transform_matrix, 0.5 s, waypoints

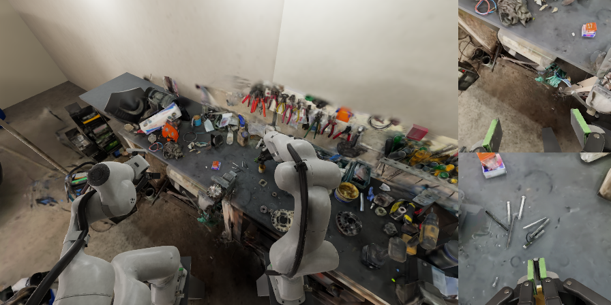R 643 -231 101, 24 57 -79, 92 -40 -1, 9. L 356 357 399, 50 0 -86, -1 -100 -1, 88. Camera -125 -31 1152, 63 -1 -78, -4 -100 -2
right matrix: 0.320 0.917 0.239 0.643 0.717 -0.399 0.571 -0.231 0.619 -0.011 -0.785 0.101; gripper: 0.009
left matrix: 0.864 -0.010 0.504 0.356 -0.012 -1.000 0.000 0.357 0.504 -0.006 -0.864 0.399; gripper: 0.088

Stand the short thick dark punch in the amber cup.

right matrix: 0.374 0.803 0.465 0.631 0.500 -0.597 0.627 -0.257 0.781 -0.002 -0.625 0.102; gripper: 0.000
